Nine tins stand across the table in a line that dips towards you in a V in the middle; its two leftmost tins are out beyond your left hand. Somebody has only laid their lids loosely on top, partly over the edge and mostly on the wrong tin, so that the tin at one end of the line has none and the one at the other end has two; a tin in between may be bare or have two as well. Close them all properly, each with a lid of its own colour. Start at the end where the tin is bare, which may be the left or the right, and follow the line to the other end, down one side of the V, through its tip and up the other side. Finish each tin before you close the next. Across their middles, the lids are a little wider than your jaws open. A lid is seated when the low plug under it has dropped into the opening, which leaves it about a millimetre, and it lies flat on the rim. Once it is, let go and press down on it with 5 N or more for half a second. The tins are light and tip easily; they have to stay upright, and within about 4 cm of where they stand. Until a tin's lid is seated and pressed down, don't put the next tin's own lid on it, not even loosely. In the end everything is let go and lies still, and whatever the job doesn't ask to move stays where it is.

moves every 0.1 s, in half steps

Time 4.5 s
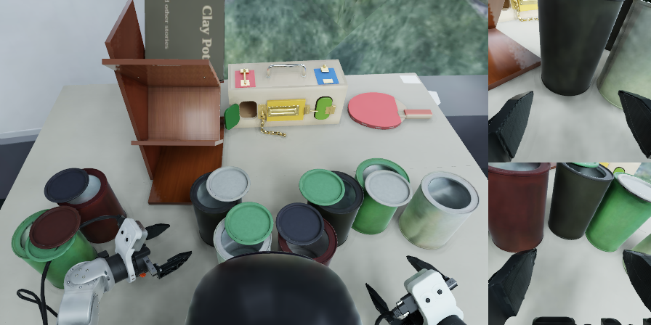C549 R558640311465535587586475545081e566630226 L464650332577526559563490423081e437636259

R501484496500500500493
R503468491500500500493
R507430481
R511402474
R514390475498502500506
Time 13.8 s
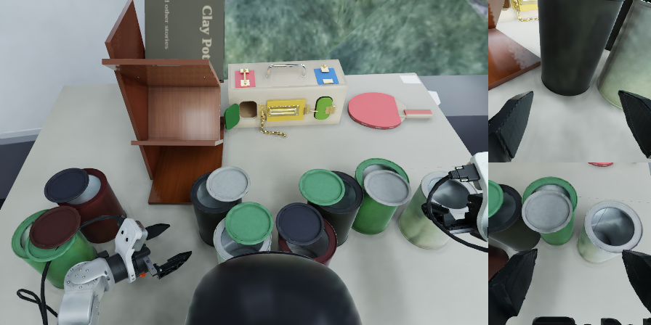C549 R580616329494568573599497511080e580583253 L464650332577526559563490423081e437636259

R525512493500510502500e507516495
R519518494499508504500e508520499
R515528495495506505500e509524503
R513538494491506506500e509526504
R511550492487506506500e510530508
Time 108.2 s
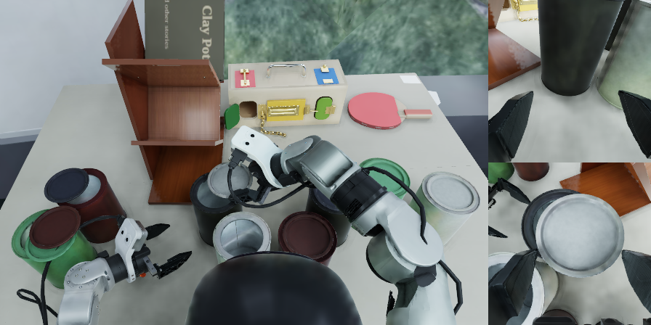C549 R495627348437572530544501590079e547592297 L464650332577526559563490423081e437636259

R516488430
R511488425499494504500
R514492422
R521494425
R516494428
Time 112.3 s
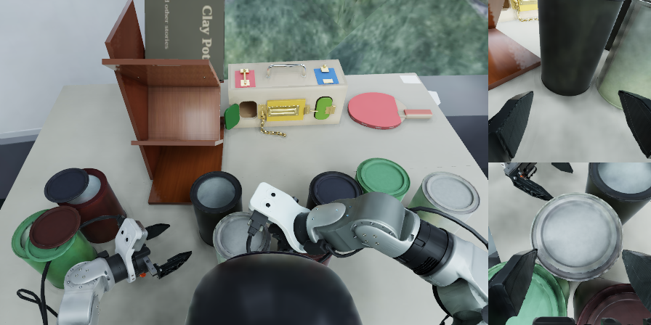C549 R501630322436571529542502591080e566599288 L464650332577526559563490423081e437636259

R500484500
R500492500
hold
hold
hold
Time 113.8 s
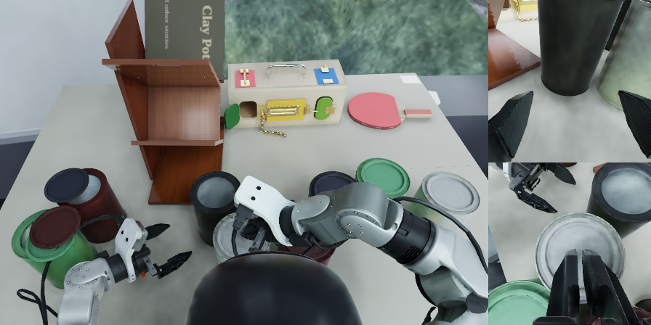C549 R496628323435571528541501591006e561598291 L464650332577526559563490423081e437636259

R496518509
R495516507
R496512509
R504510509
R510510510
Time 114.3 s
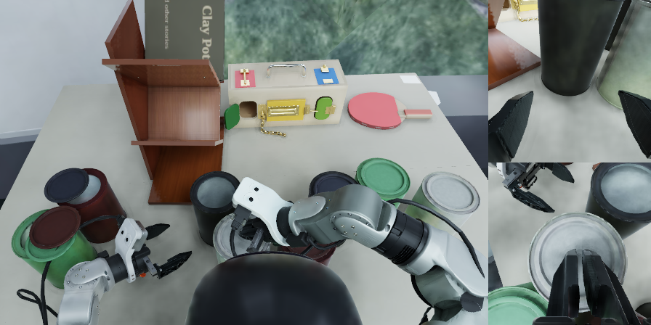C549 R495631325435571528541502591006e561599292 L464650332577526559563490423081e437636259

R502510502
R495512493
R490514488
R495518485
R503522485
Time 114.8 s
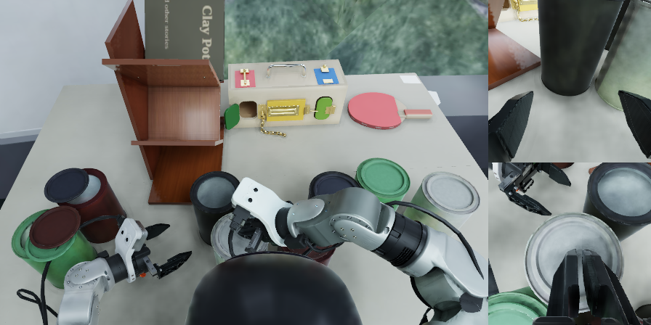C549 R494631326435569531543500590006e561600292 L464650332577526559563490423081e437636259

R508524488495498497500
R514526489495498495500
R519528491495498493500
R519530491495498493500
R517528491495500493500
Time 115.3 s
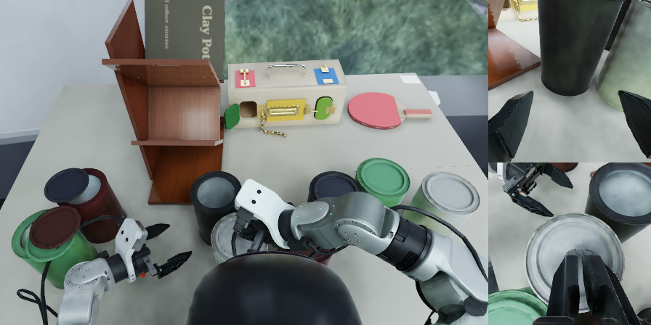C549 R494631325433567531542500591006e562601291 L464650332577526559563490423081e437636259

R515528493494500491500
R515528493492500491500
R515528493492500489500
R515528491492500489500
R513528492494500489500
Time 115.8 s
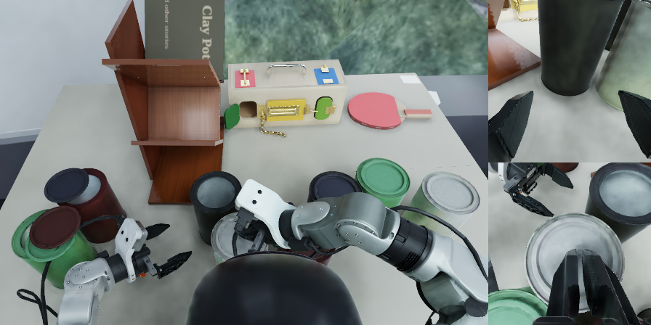C549 R495631325432567531541500591006e562601291 L464650332577526559563490423081e437636259

R513528492494500491500
R512526490494500491500
R513526492492500491500
R513528492492502491500
R513528492492502491500
R513526492492500491500
R513526492492500491500
R513526492494500491500
R513526492494500491500
R511520492492500491500 L500484500500500500494
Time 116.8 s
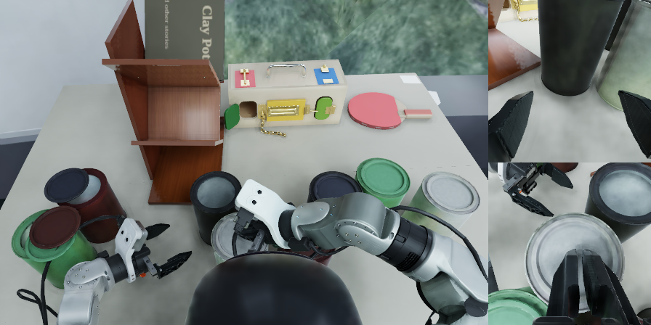C549 R495631325432567531542500591006e562601291 L464650332577526559563490423080e437635259

R509512494492500491500 L500468500500500500494
R505500495492500491500 L500440500
R501488496495500495500 L498422500
R497482496 L500420500
R504466497498500500540 L496412501500496498506
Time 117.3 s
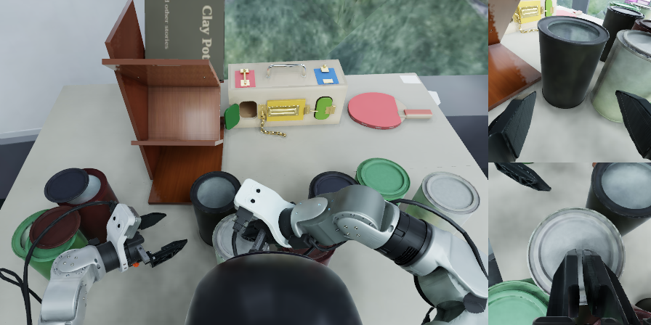C549 R496630324437572528542501591013e562598291 L464637332577527558562490422076e433631260

R508448499500500502540 L490404502498494500506
R531440492501500504540 L474420505497486505500
R550446485501500504540 L462448505493480507500
R548458483503500504530 L464472504495480505500
R547462479503496506514 L458480505495478507500
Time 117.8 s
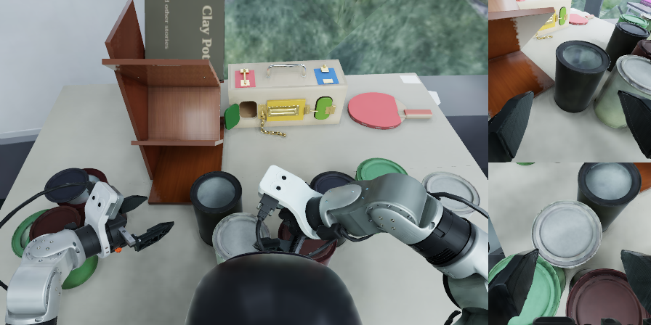C549 R506621322438573529543502590079e567592286 L458625333569532565570491430080e428625262

R555466478503496506500 L454484506493474507500
R558470483 L452486507494474509500
R544476486 L445490508491470508500
R533480490505496503500 L435488510490468510500
R518484497 L426488509486462511500
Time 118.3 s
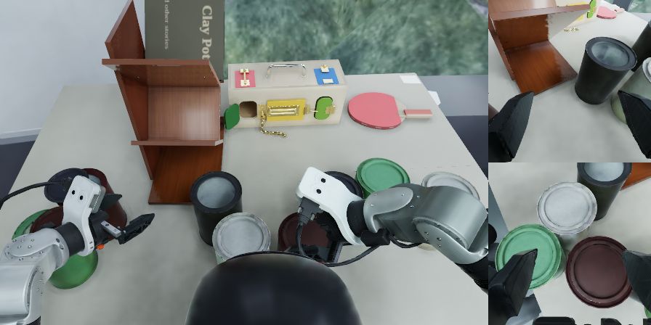C549 R517618318437572528543503590080e575590278 L447623335552541575584493446080e426621262

R504488501 L424490510486462511500
R496490503 L424496508483460509500
R497492505 L422496508483460509500
R497492507 L422500508483460507500
R497492507 L422504506481460507500
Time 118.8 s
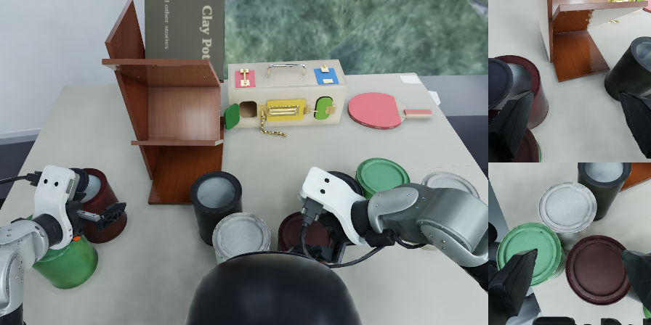C549 R518617318436572528542502591080e575590277 L434621336530552580595495468080e425616265

R497494505 L422508506479460506500
R498496502 L418512505479458508500
L419514504479460506500
L425516503481464506500e496466509
L441514500484470503500e495468505
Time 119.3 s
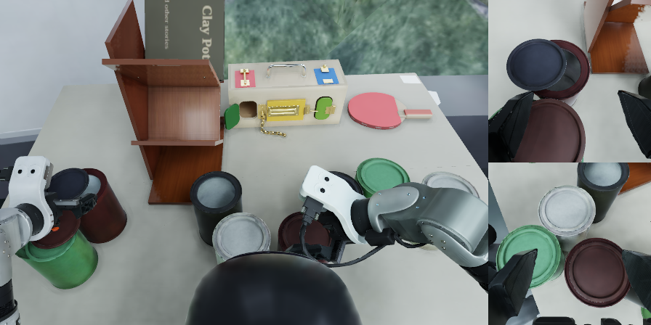C549 R517616318435571529542501591080e575590277 L418622338503564577600498497080e425610269

L457512500486478501500
L468508502489482498500
L465506500490482502500
L469510497492484501500
L471506497492486501500
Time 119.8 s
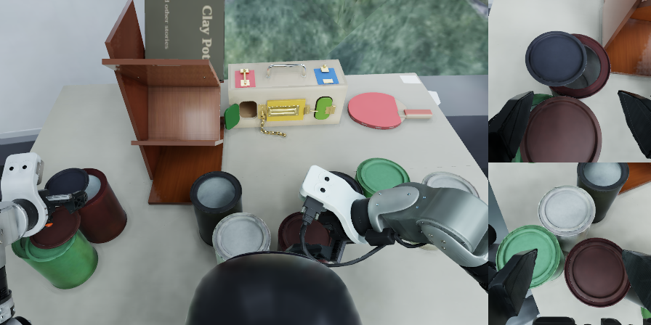C549 R517616318435571529542501591080e575590277 L413623338496568573600497507080e425606271

L475504498494490501500e497482496
L475504498494490501500e495480497
L480502500496490501500
L482504501496490499500
L484500499498492500500
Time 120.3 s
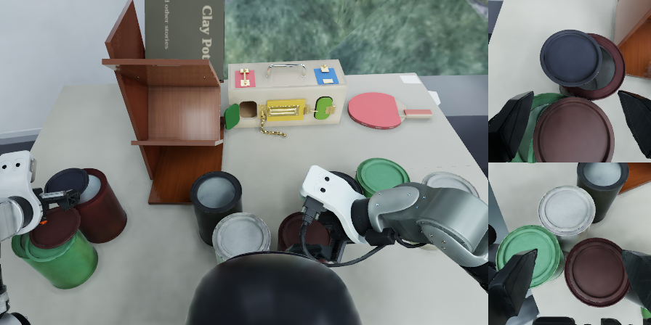C549 R517616318435571529542501591080e575590277 L409624338491571570599499514080e424603272

L487502498
L491498497
L491498497
L493498497
L493498497
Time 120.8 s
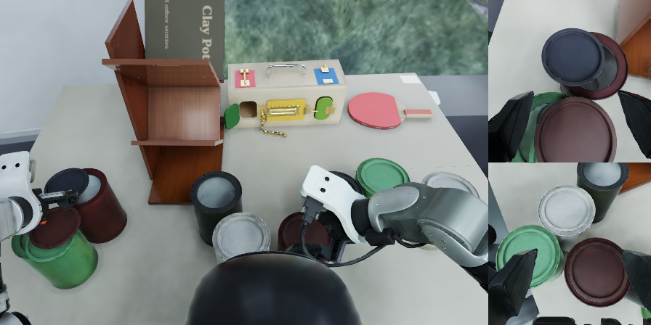C549 R517616318435571529542501591080e575590277 L409624338490571570599499515080e424603272

L494498499
L496500499
hold
hold
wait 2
L497506515
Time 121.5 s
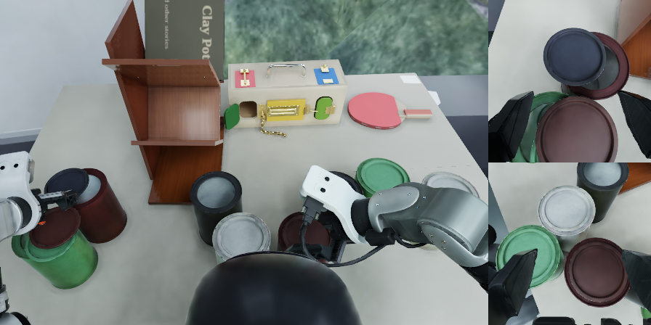C549 R517616318435571529542501591080e575590277 L408624338490571570599499515080e425603272

L495512529
L494522534
L499534529
L499534516
L502526512
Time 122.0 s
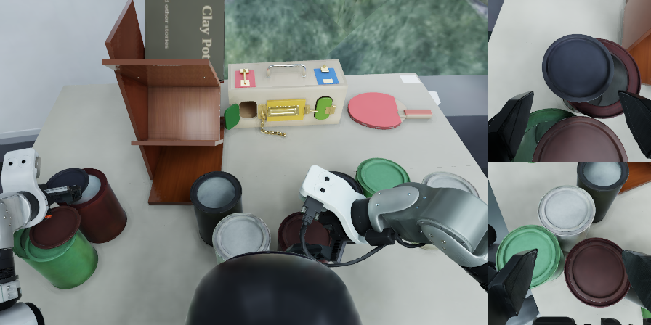C549 R517616318435571529542501591080e575590277 L407628343489571570599499517080e426603275

L502520510
L502518510
L502518510
L502518512
L502516514
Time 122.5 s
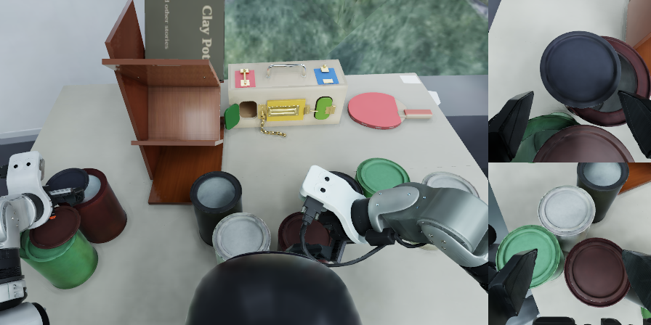C549 R517616318435571529542501591080e575590277 L407631345489571570599499517080e427605276

L503512516
L502508514
L502508512
L502506512
L504506511
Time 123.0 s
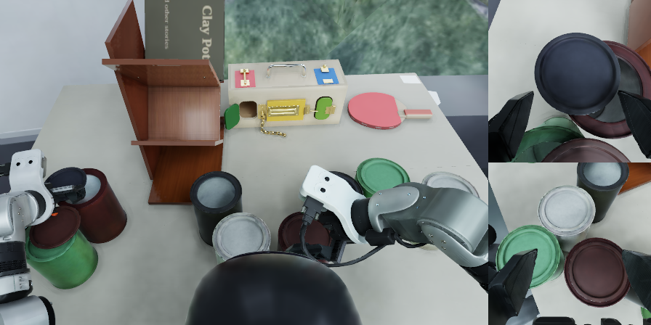C549 R517616318435571529542501591080e575590277 L406632347489571570599499517080e428604278

L506504509
L505504507
L506504509498502500495
L506504509498502500495
L505500507498502500495
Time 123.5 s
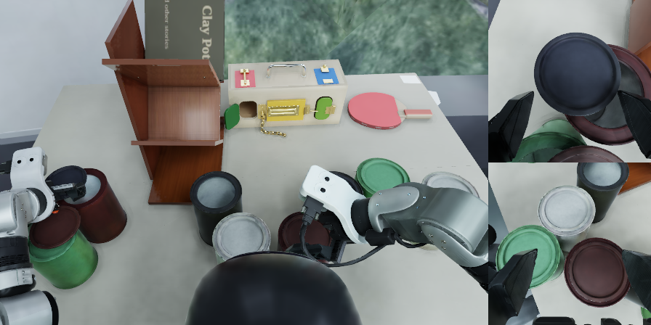C549 R517616318435571529542501591080e575590277 L406632348489571570598499517080e429603279

L505496505498504502506
L507488505
L507482503
L504476501
L502476500
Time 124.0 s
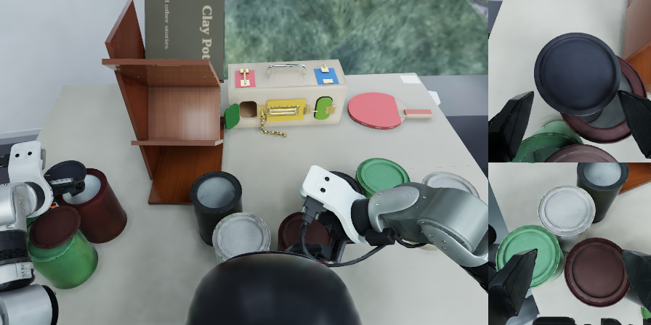C549 R517616318435571529542501591080e575590277 L406628349490571570599499516080e429601280

L502486500
hold
hold
hold
hold
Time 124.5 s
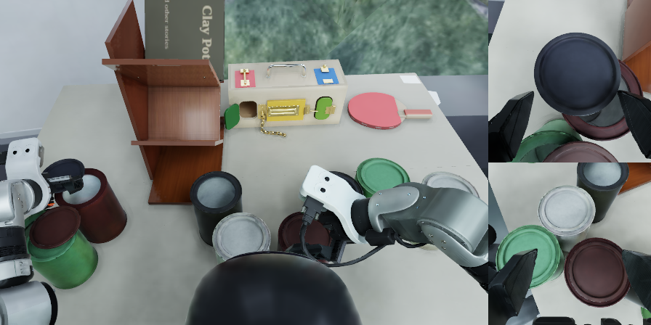C549 R517616318435571529542501591080e575590277 L406627349489571569599499516080e429600281

hold
hold
L516498499500504500500
L532496496500510500500
L560490493502518498500
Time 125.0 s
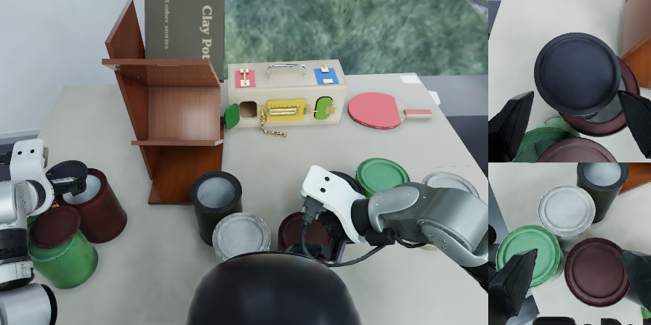C549 R517616318435571529542501591080e575590277 L409627348490572569599501513080e429601280

L580486492504524497500
L579484490504524497500
L580482484504526497500
L583486477503526495500
L584488473501526496500
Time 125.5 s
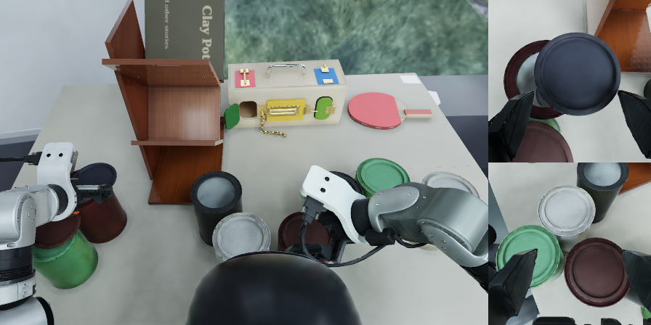C549 R517616318435571529542501591080e575590277 L425626344503572569600500495080e427605277

L586488470503526495500e494514487
L583488465502526498500e493510485
L585492462501528496500
L588492472503528495500
L590496480501530496500
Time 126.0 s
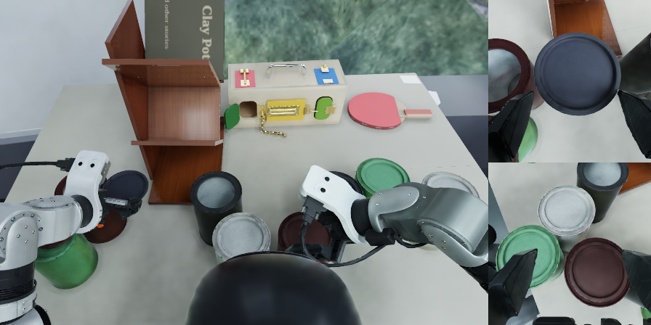C549 R517616318435571529542501591080e575590277 L439624339514572568598501479080e427607275

L591498484501528496500
L588504490499528496500
L595508495497530496500e509496515
L589508500498528498500e509488517
L586510503497526496500
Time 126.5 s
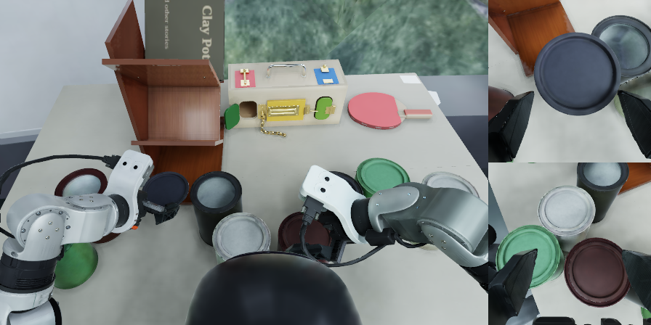C549 R517616318435571529542501591080e575590277 L459625338529571564591501458080e429606279

L580514504497524494500
L570510506499522496500
L554508507500516498500e508490513
L529504505502508498500e498484502
L525506504500506498500
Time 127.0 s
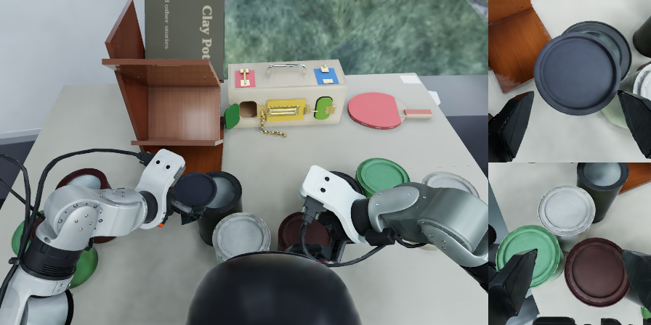C549 R517616318435571529542501591080e575590277 L470627339536572560585501448080e432605283

L531506501499508494500
L531506503499508496500
L523504506499506496500
L519502507501506496500e503492504
L513504506e498492498
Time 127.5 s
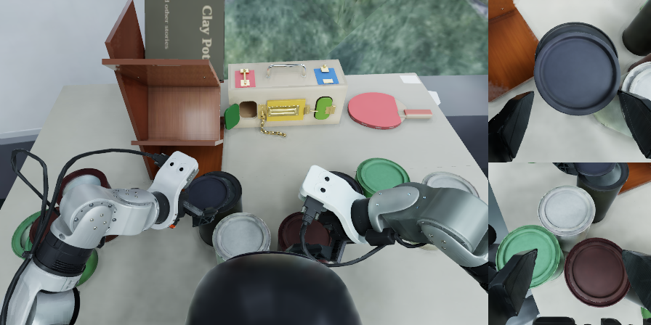C549 R517616318435571529542501591080e575590277 L475629339540572557582499443080e433605284

L507508507
L509506504
L505504505
L505504503
L505500503
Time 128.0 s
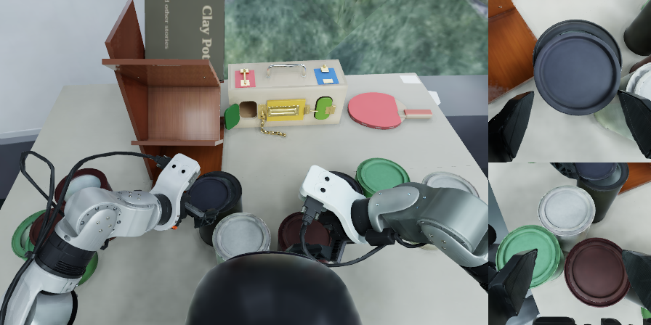C549 R517616318435571529542501591080e575590277 L475631340540572557582499442080e432605284

L505498503
L506496501
L506496501
L504496501
L504496501
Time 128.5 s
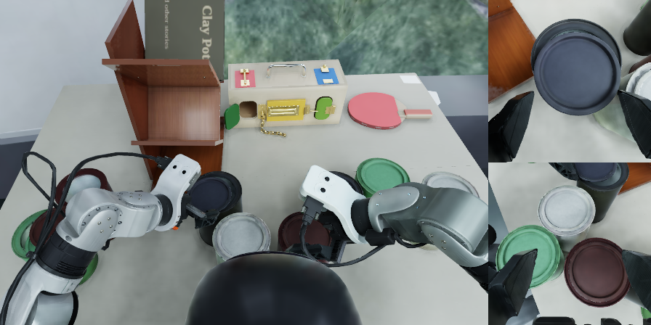C549 R517616318435571529542501591080e575590277 L476631340541572557582499442080e433606284

L502494502
L502496502
hold
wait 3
L503502508
L508502513
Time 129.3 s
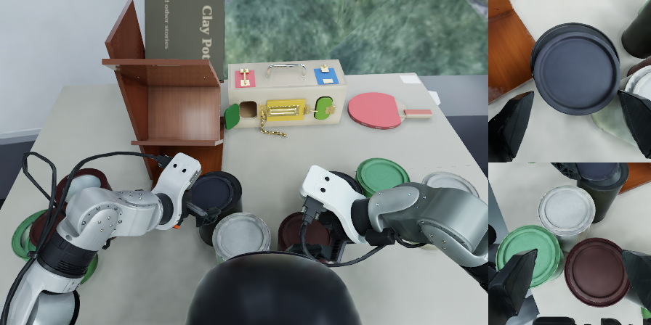C549 R517616318435571529542501591080e575590277 L477630341542571557582498442080e433606284

L511504516
L507506515
L504506511
L503504508
L503502504
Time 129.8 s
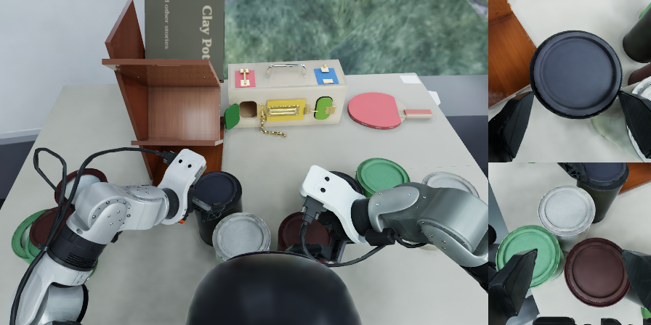C549 R517616318435571529542501591080e575590277 L478631343542571557582498443080e435606286

hold
L500502502500500502514
hold
hold
hold
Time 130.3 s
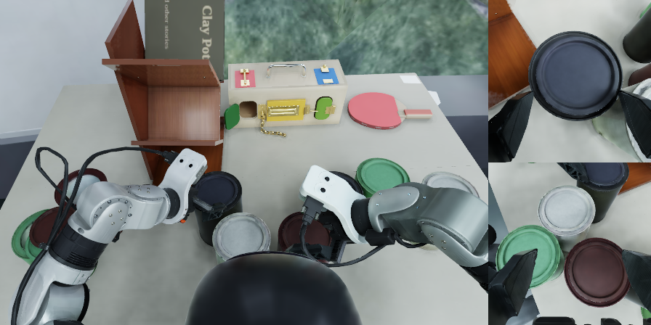C549 R517616318435571529542501591080e575590277 L478631343542571557582498443080e435606286

hold
L498498498
L495498495
L497490494
L497482496e496480499
L499484496e496480499
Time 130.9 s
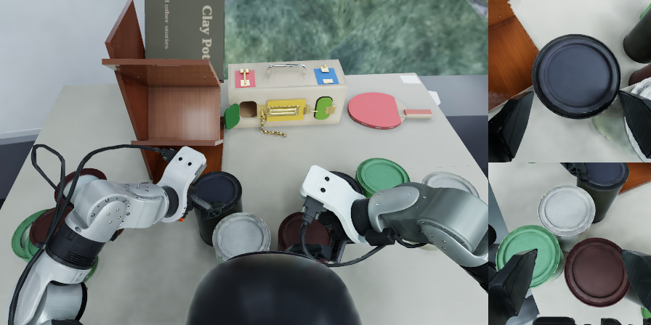C549 R517616318435571529542501591080e575590277 L478629343541571558582500442080e435605286

L497494496
L501504496
hold
hold
hold
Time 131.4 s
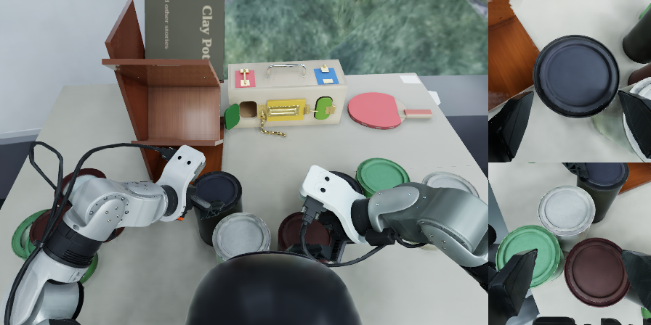C549 R517616318435571529542501591080e575590277 L478629343541571557582499442080e434603286

hold
hold
hold
L500498502500500500460
L503498504500500500460
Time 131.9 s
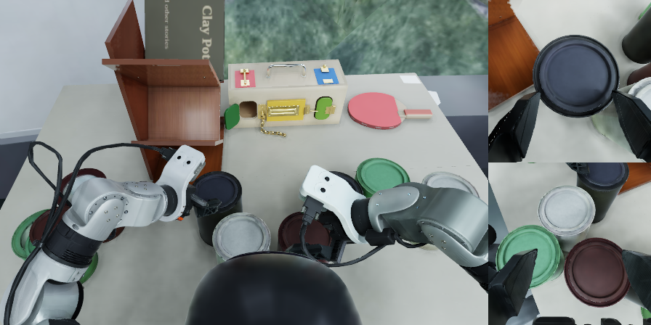C549 R517616318435571529542501591080e575590277 L478628343541571557582499443058e435603286

L510498510500500500460
L515502516498500500460
L517506517498500502472
L513510518498498502489
L508514513
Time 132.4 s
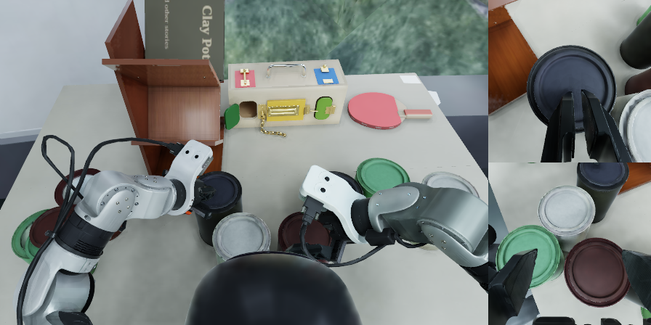C549 R517616318435571529542501591080e575590277 L481628345542571556582497443007e437603289

L504516511
L502514510
L504518509
L504516509
L504512509
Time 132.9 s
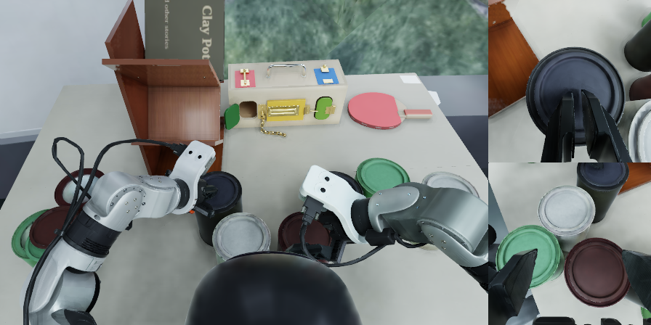C549 R517616318435571529542501591080e575590277 L482631348541571557582498443007e439604290

L497512507
L489512504
L498514498
L507516493
L514518489
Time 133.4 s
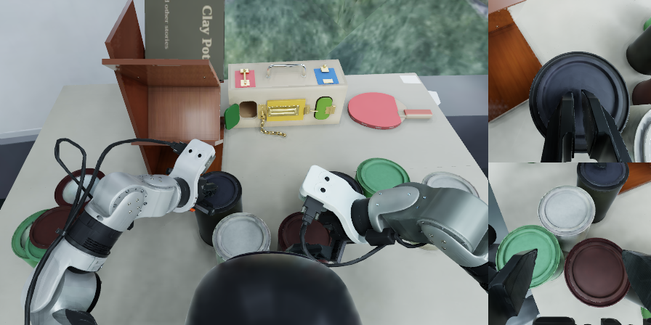C549 R517616318435571529542501591080e575590277 L482631349541570559583499444007e439604290

L510522486
L505526483494504501500
L501530482494506501500
L494532481492506503500
L490534479493504505500
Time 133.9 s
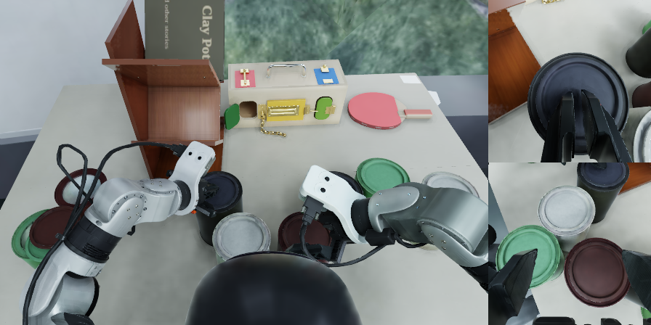C549 R517616318435571529542501591080e575590277 L482631349542567561583499444007e438606289

L492536479491504506500
L493534481491504506500
L493534483489502508500
L493534483487502508500
L493534483487502508500
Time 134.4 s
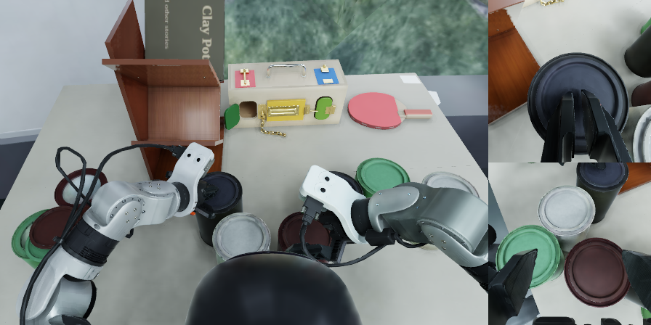C549 R517616318435571529542501591080e575590277 L482631349543566561582499443007e437606288

L493534483487502508500
L493532485489502506500
L493532485489502506500
L493532485489502506500
L493532485489502506500
L493532485489502506500
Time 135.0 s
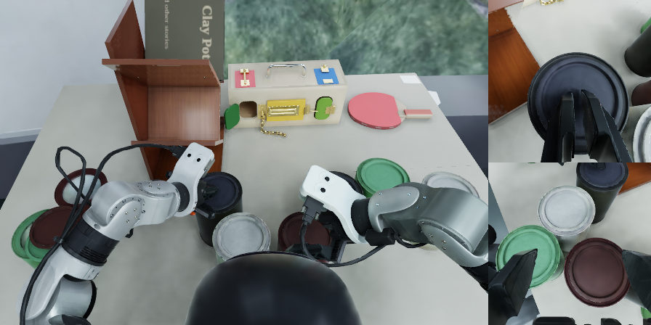C549 R517616318435571529542501591080e575590277 L482631349543566561582499443007e437606288

L493532485489500506500
L493532485489500506500
L493532485489500506500
L493532485489502508500
L493532485489502508500
L494526487489502508500
L496518489489502506500
L497498492489500506500
L501480496491500506500
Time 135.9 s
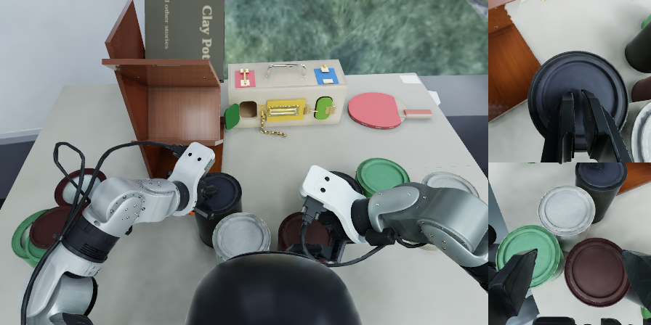C549 R517616318435571529542501591080e575590277 L481631348541570558582499443007e437605288

L490468492494498503540
L482456489500498498540
L460456479503494495540
L446458471506494497540
L445466467506494497529
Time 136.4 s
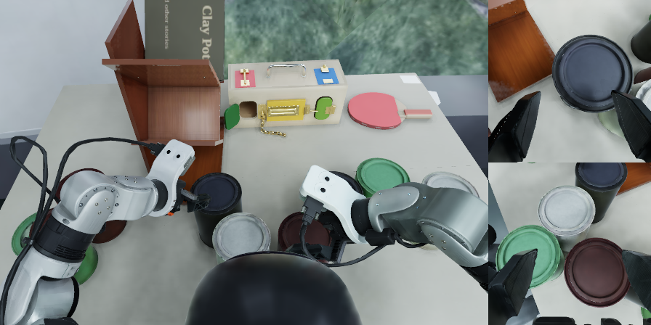C549 R517616318435571529542501591080e575590277 L471626343536573558585499447072e433601285

L445472467506494497513
L442476470505494495500
L436476471505492495500
L461474485507496495500
L457476489509494496500
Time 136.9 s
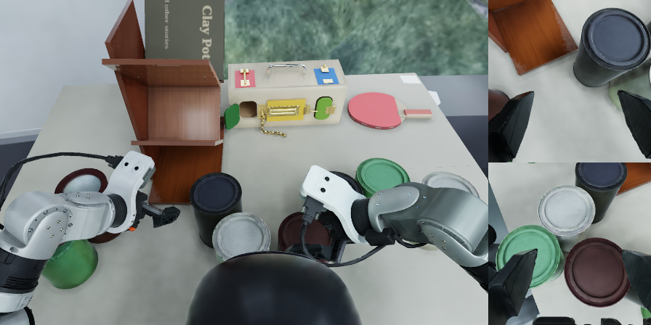C549 R517616318435571529542501591080e575590277 L458625335534574558588497452080e425598274

L445478490508494497500
L421478488508488499500
L448476495510494498500
L448478495510494498500
L439480491510492498500
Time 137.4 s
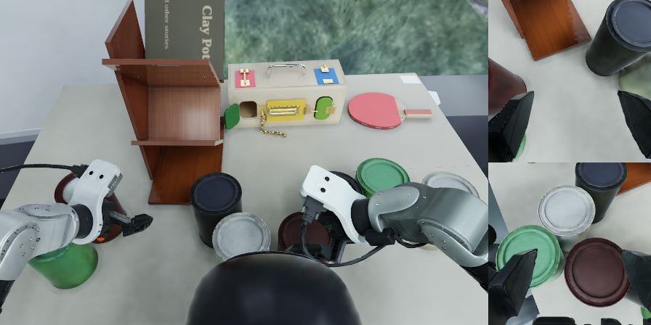C549 R517616318435571529542501591080e575590277 L445625331531574560591496458080e423592264

L422480486510490500500
L447474497514494499500
L455466500518496497500
L453470496515496495500
L426484483510490498500e522454476
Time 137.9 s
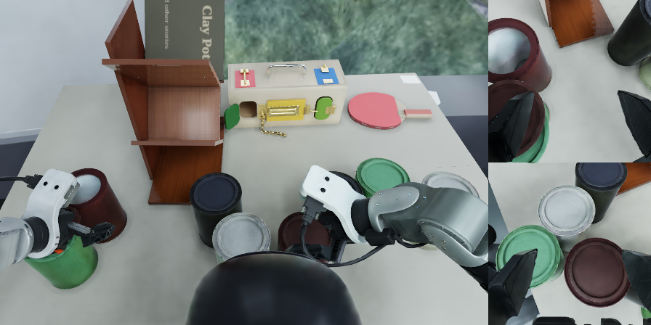C549 R517616318435571529542501591080e575590277 L431623326525573564593499464080e426578254

L447498487507492493500
L436504481502490500500
L427508477500490502500
L421502478503488504500
L431500480503490504500
